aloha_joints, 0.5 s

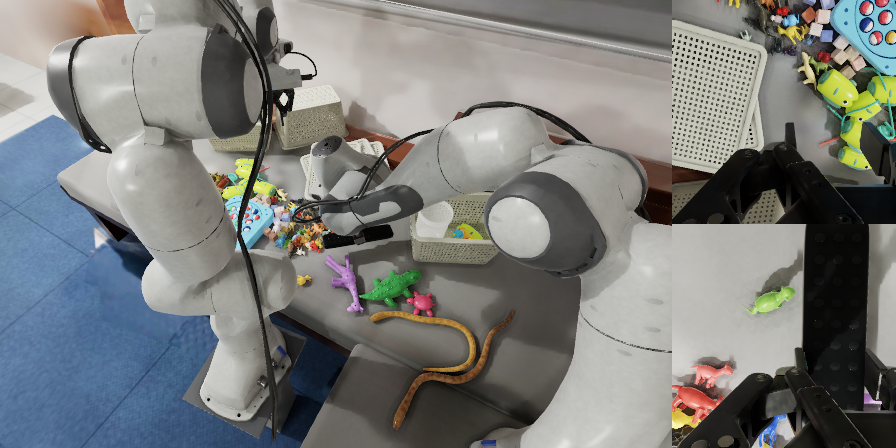R joints 38 33 20 -105 -30 127 -52, 379 186 68, 14 -20 -97, -81 -59 0, 43. L joints 24 -4 -3 -120 -1 116 -15, 492 493 289, -1 -1 -100, -57 82 0, 51. Camera -200 5 859, 58 25 -77, 39 -92 0
[0.418, -0.074, -0.058, -2.101, -0.023, 2.031, -0.258, 0.58, 0.671, 0.568, 0.341, -1.830, -0.527, 2.224, -0.900, 0.49]

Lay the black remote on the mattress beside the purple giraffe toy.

[0.418, -0.074, -0.057, -2.101, -0.023, 2.031, -0.258, 0.58, 0.673, 0.608, 0.325, -1.836, -0.555, 2.268, -0.880, 0.03]
